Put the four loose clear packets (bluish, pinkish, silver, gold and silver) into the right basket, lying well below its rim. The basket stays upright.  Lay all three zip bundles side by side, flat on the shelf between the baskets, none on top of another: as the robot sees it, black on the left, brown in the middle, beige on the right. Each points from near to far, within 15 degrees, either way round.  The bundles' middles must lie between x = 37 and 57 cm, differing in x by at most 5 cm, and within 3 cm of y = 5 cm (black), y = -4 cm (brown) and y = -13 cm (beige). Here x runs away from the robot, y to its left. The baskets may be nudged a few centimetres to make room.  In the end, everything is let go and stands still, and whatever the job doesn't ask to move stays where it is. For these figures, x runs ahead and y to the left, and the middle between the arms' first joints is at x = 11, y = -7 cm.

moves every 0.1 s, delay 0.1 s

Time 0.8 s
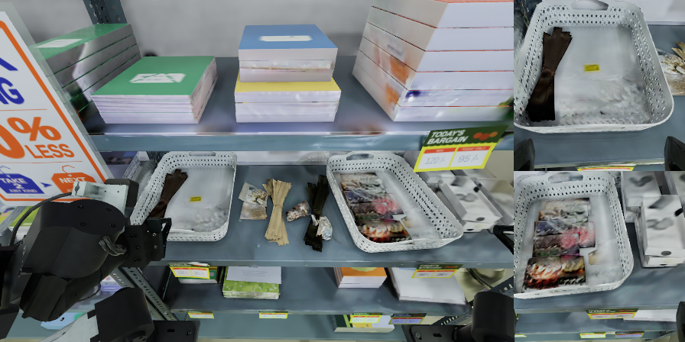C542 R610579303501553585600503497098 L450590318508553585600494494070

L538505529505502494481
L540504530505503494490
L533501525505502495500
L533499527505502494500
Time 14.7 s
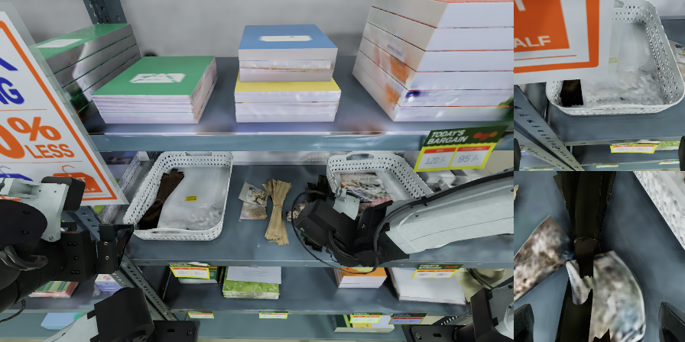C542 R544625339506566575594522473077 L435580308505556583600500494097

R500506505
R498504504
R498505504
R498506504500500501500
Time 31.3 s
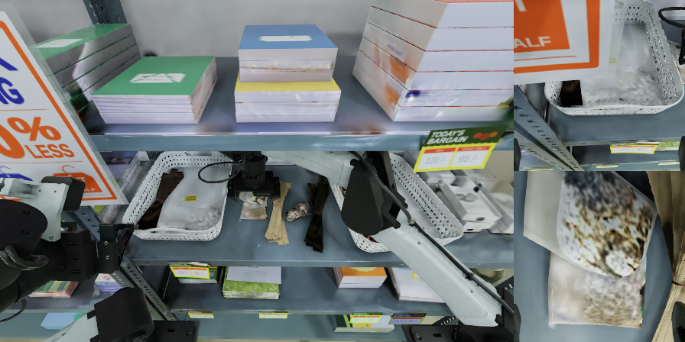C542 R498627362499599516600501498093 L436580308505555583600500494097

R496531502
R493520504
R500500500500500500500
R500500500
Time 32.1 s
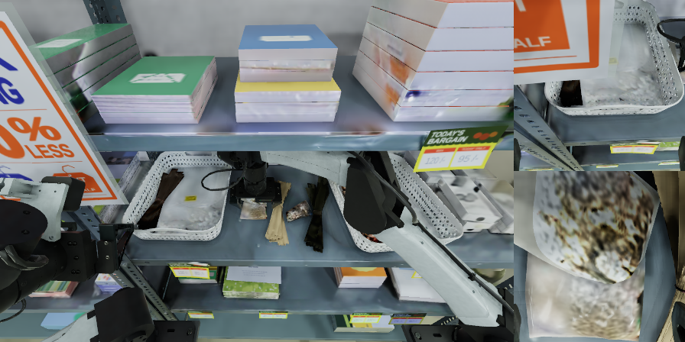C542 R500632360501599514600499499092 L436580308505555583600500494097

R497503502501500501488
R497502502501500501488
R497502502501500501488
R497502502501500501488
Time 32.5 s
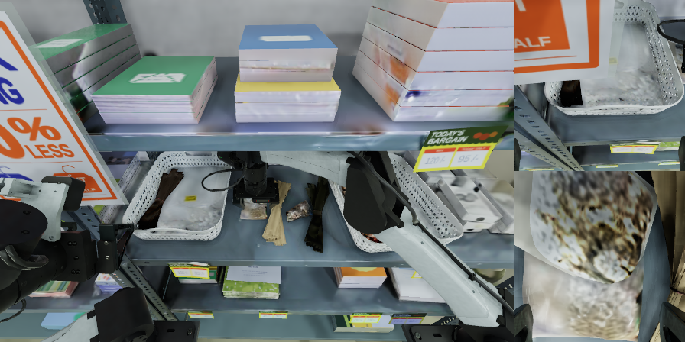C542 R500632360501599514600499499076 L436580308505555583600500494097

R497502502501500501488
R498502501500500501488
R500502500500500500488
R501502499500500500488
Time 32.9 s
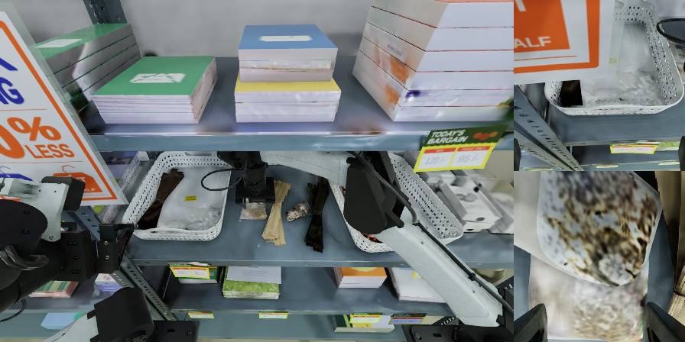C542 R499632361500599515600500499058 L436580308505555583600500494097

R501502499499500499488
R501501499499500499488
R500498500500500500488
R500499500500500500488
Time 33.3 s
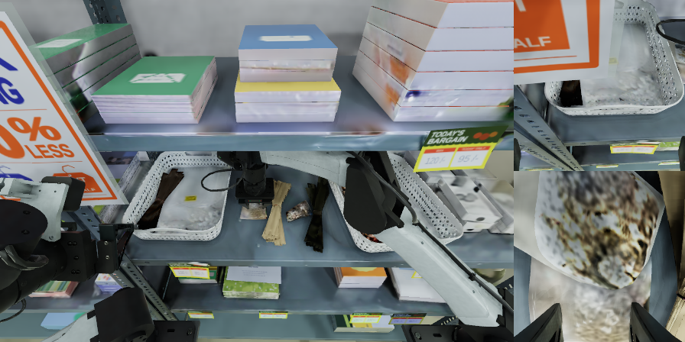C542 R499632361500599515600500499040 L436580308505555583600500494097

R501500499499500499488
R501500499499500499488
R501501499499500499488
R503505498499500499488
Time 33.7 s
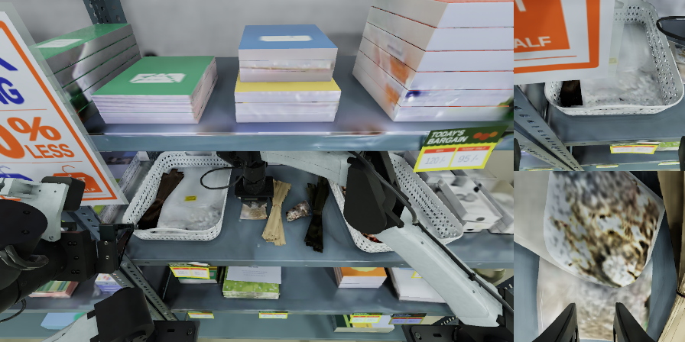C542 R498631362499599516600501499022 L436580308505555583600500494097

R503507497499500498490
R503507497499500498492
R502504499499500499494
R502504499499500499495
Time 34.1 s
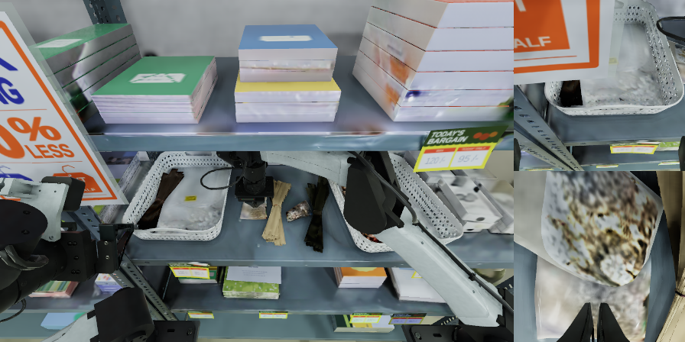C542 R499631361499599515600501499004 L436580308505555583600500494097

R501504499
R502504499
R502504499
R502504499499500499504
R502501491497500498500
R502498484495500497500
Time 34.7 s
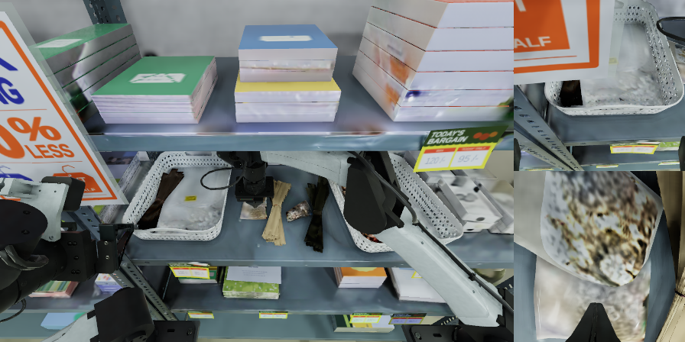C542 R499631361500599515600500499000 L436580308505555583600500494097

R502498485495500497500
R501495484495501498500
R497493484496501499500
R496492483496501499500
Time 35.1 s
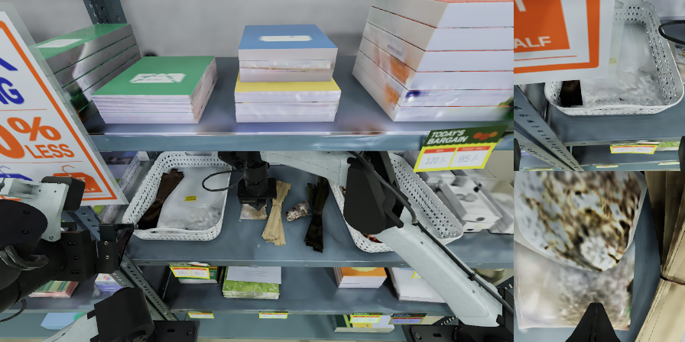C542 R502631358504599510600496499000 L436580308505555583600500494097

R494491485497501500500
R494493486497501500500
R495495486497502500500
R496495486497502500500
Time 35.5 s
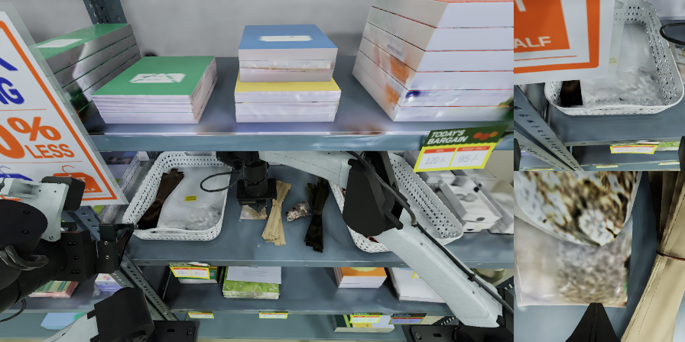C542 R502630355505600507600495500000 L436580308505555583600500494097

R495494486498502499500
R495494488
R495494490
R496496493
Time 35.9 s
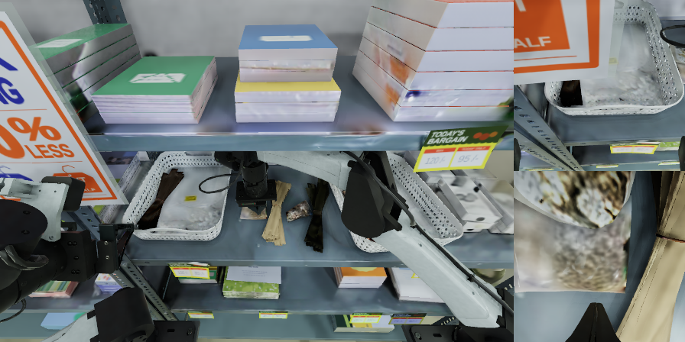C542 R501629353506600505600494500000 L436580308505555583600500494097

R496496495
R496496495
R496496495
R495497496
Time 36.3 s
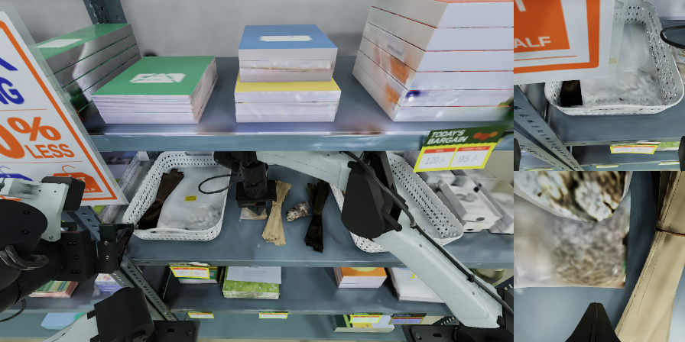C542 R501628352507600505600493499000 L436580308505555583600500494097

R496498497
R497498499
hold
hold
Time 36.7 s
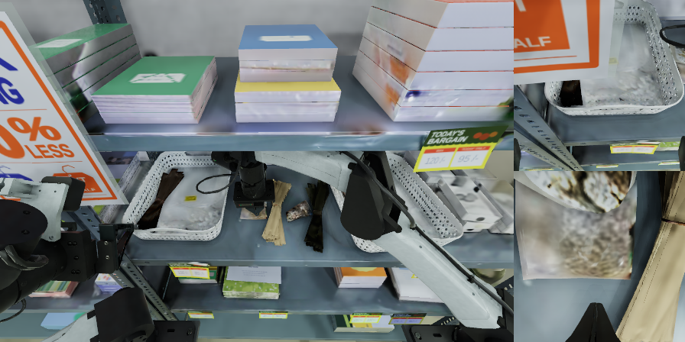C542 R500627351506600505600494498000 L436580308505555583600500494097

R501503500
R501502500
hold
hold
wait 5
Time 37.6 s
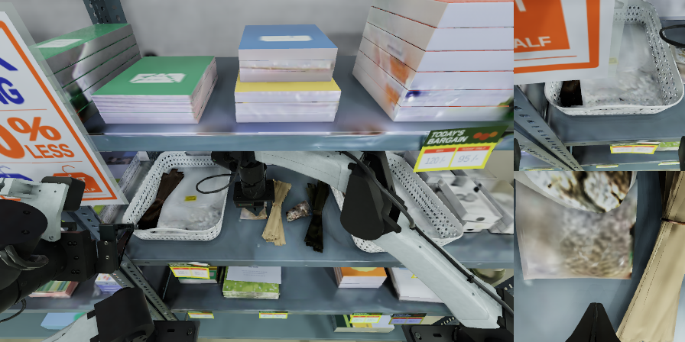C542 R500628351506600505600494498000 L436580308505555583600500494097

hold
hold
R499499502
R499499502
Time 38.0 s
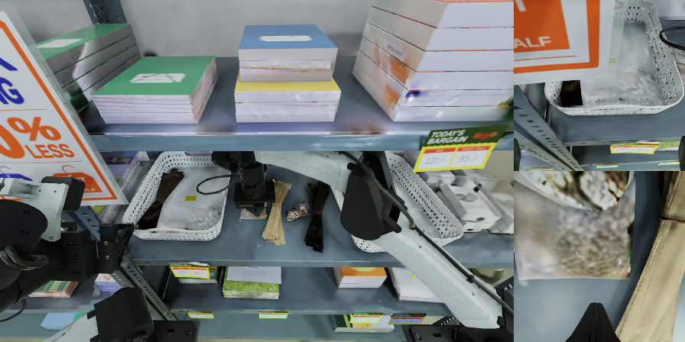C542 R501628351507600505600493498000 L436580308505555583600500494097

R499499502
R499499501
R493496513504500505540
R487494522507501509540
R487494522507501509540
R488494526508501509540
R490495527507501508540
